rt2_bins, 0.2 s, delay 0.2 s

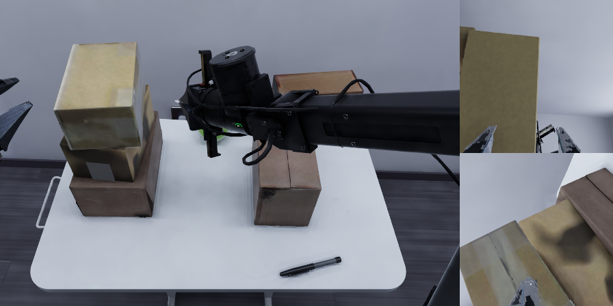R 379 57 250, 67 58 -46, -53 -6 -84, 0. L 346 320 287, 73 -69 1, 3 5 100, 43. Camera -120 -4 698, 65 -3 -76, -2 -100 2

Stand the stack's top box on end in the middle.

0 129 132 128 128 129 128 255 132 128 123 129 128 126 131
